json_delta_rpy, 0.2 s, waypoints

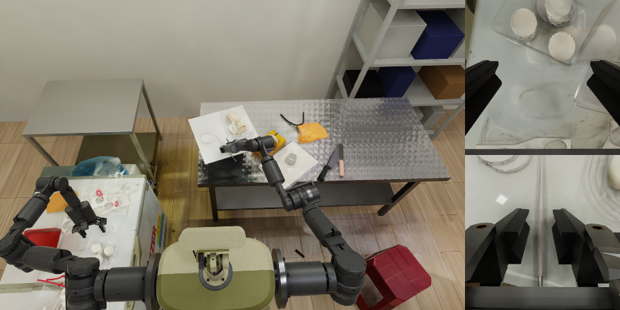R 728 -34 238, 56 34 -76, 52 -85 1, 23. L 310 602 128, -27 -8 -96, -26 96 0, 76. Camera -172 -39 1461, 57 -2 -82, -3 -100 0

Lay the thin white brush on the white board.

{"right": {"position": {"x": -0.6, "y": -0.7, "z": 0.4}, "rotation": {"roll": -0.2, "pitch": 0.2, "yaw": -0.2}, "grip": 0.33}, "left": {"position": {"x": 0.1, "y": 0.0, "z": 0.0}, "rotation": {"roll": -0.1, "pitch": 0.6, "yaw": -0.1}, "grip": 1.00}}
